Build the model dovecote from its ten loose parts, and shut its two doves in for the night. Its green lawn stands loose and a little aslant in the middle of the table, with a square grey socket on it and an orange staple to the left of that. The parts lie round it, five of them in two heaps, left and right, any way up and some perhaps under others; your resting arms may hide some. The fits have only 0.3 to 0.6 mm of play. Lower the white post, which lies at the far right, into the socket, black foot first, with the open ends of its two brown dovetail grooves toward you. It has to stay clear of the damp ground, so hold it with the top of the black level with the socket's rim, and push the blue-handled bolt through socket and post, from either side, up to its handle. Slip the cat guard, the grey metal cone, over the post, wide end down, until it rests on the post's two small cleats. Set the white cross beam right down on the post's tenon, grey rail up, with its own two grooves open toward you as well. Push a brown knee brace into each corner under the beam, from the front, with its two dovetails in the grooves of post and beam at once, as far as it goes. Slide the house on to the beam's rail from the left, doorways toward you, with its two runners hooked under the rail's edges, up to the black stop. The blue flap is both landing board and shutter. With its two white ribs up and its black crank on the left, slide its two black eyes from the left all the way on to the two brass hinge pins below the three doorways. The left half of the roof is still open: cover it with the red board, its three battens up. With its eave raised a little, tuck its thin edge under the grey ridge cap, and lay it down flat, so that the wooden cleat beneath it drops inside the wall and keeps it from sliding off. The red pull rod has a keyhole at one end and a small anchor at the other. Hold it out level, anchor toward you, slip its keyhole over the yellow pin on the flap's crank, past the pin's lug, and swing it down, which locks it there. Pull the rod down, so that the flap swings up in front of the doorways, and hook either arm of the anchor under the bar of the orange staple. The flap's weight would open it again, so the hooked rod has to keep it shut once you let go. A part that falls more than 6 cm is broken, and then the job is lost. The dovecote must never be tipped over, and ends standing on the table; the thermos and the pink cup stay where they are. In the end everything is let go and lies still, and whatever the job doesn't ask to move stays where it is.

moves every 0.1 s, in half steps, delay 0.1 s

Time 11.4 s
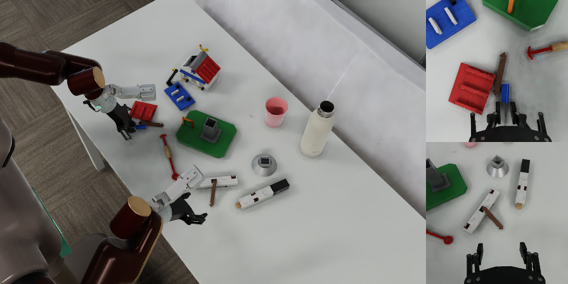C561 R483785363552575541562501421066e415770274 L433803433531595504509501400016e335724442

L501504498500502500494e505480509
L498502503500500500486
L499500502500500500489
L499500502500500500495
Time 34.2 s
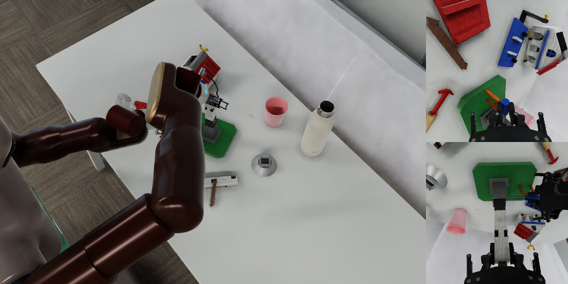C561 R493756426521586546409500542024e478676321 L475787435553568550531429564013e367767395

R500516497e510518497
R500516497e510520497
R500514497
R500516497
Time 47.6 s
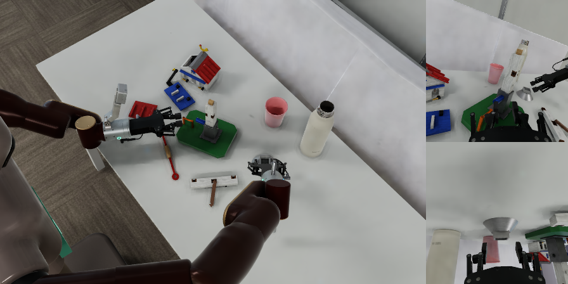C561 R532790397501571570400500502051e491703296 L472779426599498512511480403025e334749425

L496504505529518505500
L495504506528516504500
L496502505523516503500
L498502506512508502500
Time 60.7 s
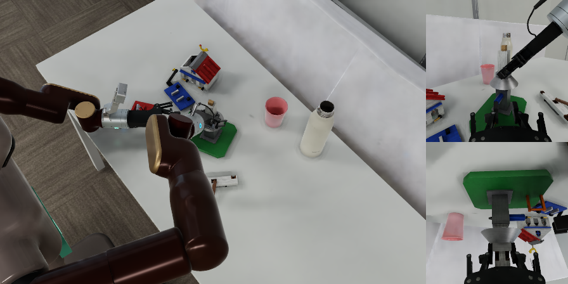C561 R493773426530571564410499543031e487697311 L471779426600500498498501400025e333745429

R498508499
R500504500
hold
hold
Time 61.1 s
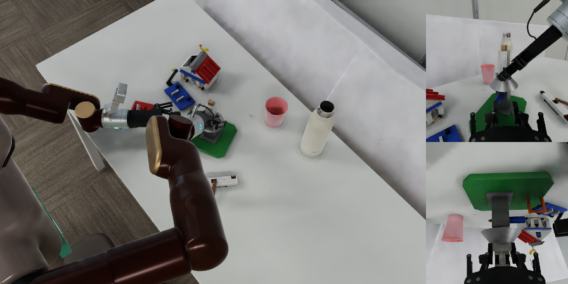C561 R493774426530571564410499543031e487698311 L471779426600500498498501400025e333745429

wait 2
R498500499500500500514
R498500499500500500513
R498500499500500500511
hold
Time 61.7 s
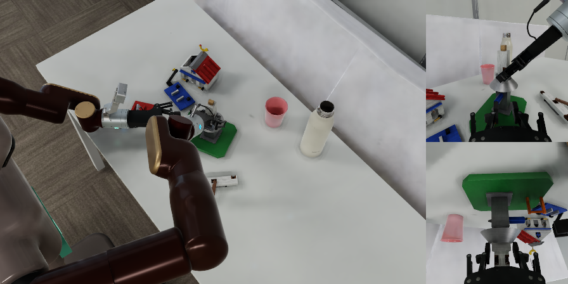C561 R493774426530571564410499543042e487698311 L471779426600500498498501400025e333745429

hold
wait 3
R496496489
R493492479
R490488471
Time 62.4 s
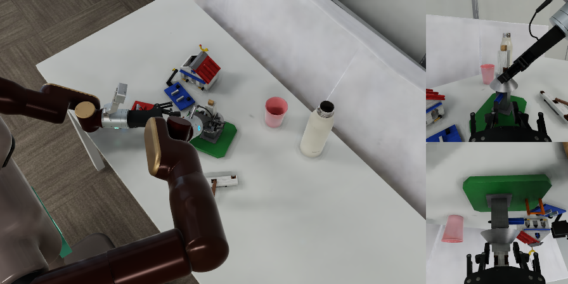C561 R492774424530571564410499543042e487697309 L471779426600500498498501400025e333745429

R490488467500498500500
R492496455499494502500
R496504443499492502500
R502516436499490502481
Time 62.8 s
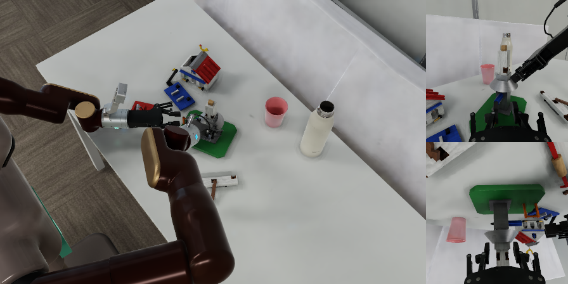C561 R490773415527572565408499539042e490696301 L471779426600500498498501400025e333745429

R504522434499488504481
R505518448498492503488
R510520449499492502500
R508524442500488503500
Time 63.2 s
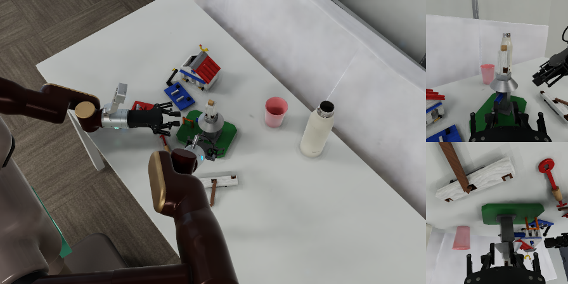C561 R490777404520572566405497532024e491696290 L471779426600500498498501400025e333745429

R512526446498492503500
R508526448498492503500
R508526442499488504500e498512442
R512528436499490504500e494512439
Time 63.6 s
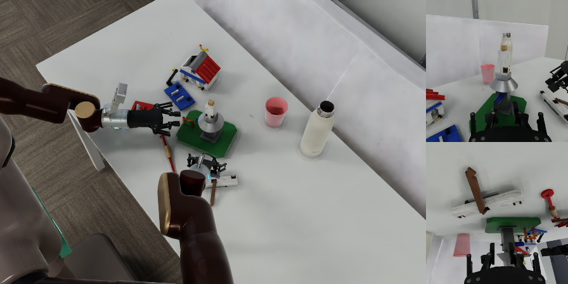C561 R492783392512574567403495524024e491696280 L471779426600500498498501400025e333745429

R509528441499492504500
R507526447498490503500
R509524453498492503500
R509516466499496502500
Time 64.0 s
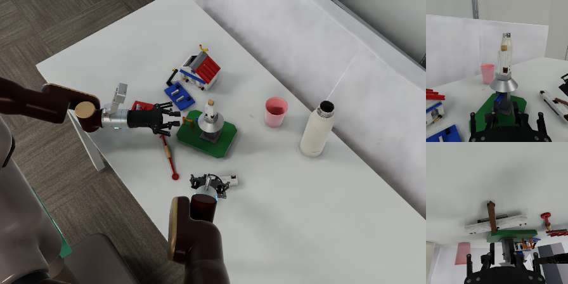C561 R493788381505575566402492517024e490697270 L471779426600500498498501400025e333745429

R508512473499496502500
R505510478
R508508481500498500500
R505506484
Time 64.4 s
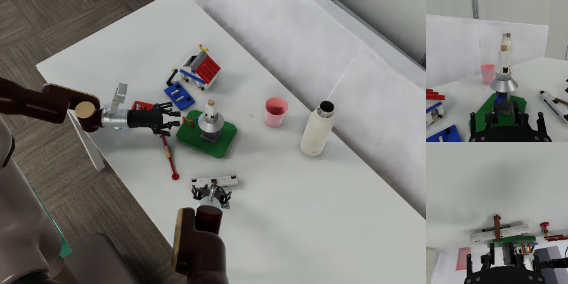C561 R493791376503575566401491514024e490697267 L471779426600500498498501400025e333745429

R506506487499498502500
R504506488
R507504488500498500500
R506504487
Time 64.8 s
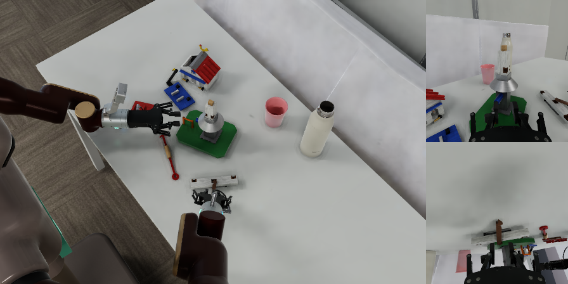C561 R494792374501575566401490512024e489697265 L471779426600500498498501400025e333745429

R505502491
R502500497
hold
hold
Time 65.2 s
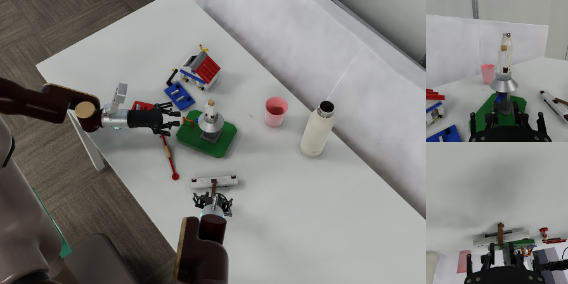C561 R494792373501575566401491513024e489698265 L471779426600500498498501400025e333745429

R501508508500498500500
R503516515499496502500
R501514511
R501512511
R499512514497500500500
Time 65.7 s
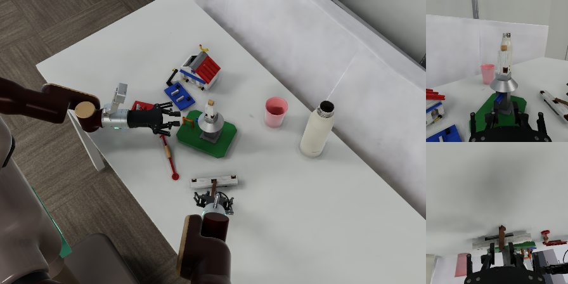C561 R495795374500576565401490511024e490698268 L471779426600500498498501400025e333745429

R499512514
R500506513
R501508511
R500508513
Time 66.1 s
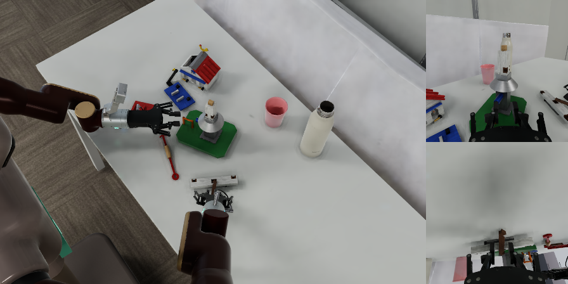C561 R495797377500577564401490511024e490699271 L471779426600500498498501400025e333745429

R500506510
R499504507502500501494
R502502507502500501494
R501502506500500500492
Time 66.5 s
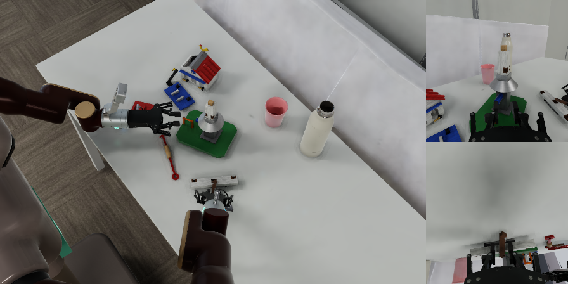C561 R495799377499576565401490511019e491700272 L471779426600500498498501400025e333745429

R499500504500500500495
R499500504500500500482
R499500504500500500484
R499498504500500500491
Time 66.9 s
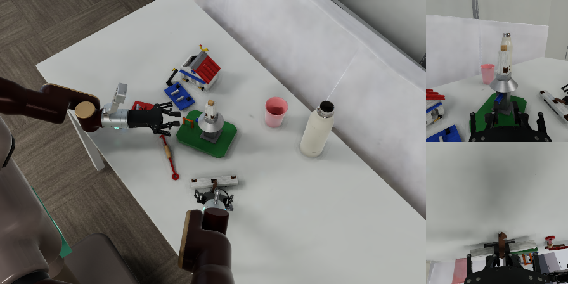C561 R495799378499576564401490511009e491700272 L471779426600500498498501400025e333745429

R499498502500500500491
R500500500500500500491
R500500500
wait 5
R500490500
R500480500
R503472502
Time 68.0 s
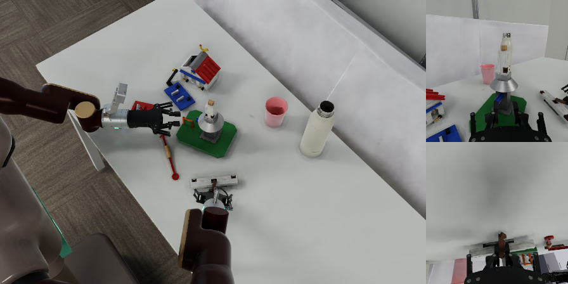C561 R494797378499577564401490511009e491700272 L471779426600500498498501400025e333745429

R504468501
R504472498497506500491
R507476498494510501491
R508484493490514500491
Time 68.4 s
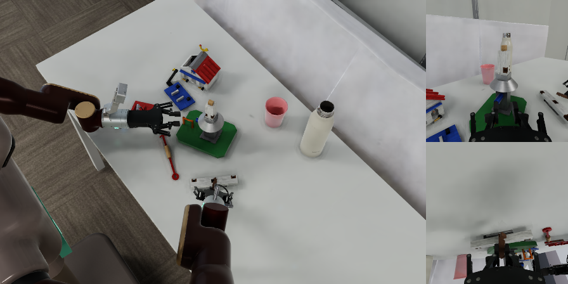C561 R494793377501578562402489515009e490697271 L471779426600500498498501400025e333745429

R512492489487520500491
R508502486483524502491
R508508486479528501491
R507510488480526499491
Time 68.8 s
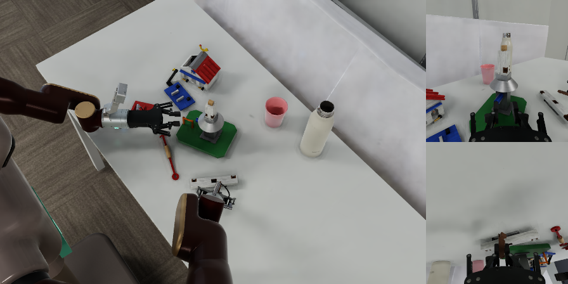C561 R497794373511586549407492535009e491696273 L471779426600500498498501400025e333745429

R507510488482524501491
R508512486480524502491
R510514487482524501491
R507516491484520500491e501514524
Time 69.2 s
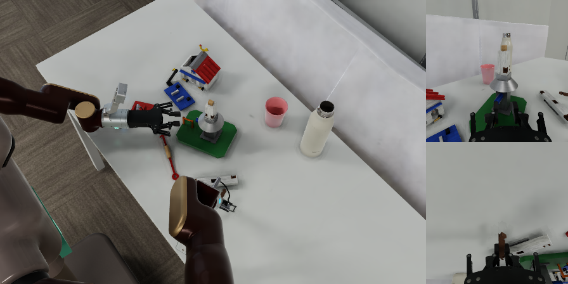C561 R499796370518592534415497552009e491697279 L471779426600500498498501400025e333745429

R505518491489514501491e501516518
R501512496494508501491
R502510497497504500491
R501512498497504500491
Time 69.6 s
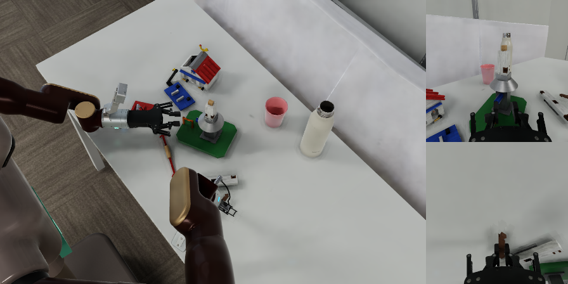C561 R500799369520594527419500558009e492698282 L471779426600500498498501400025e333745429

R501514498
R500516500
R501516498
R502512497
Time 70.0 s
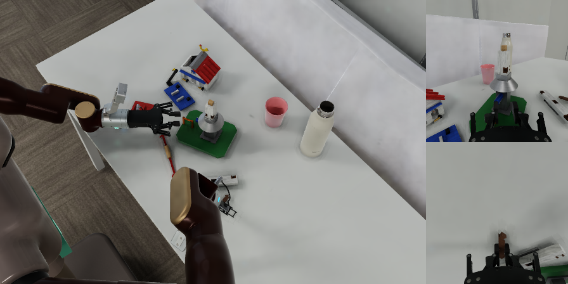C561 R500801369520594527419500559009e492699283 L471779426600500498498501400025e333745429

R501506496
R501504498
R501504498
R500502497
R501502496
hold
R501500498500502500514
R501498498500502500514
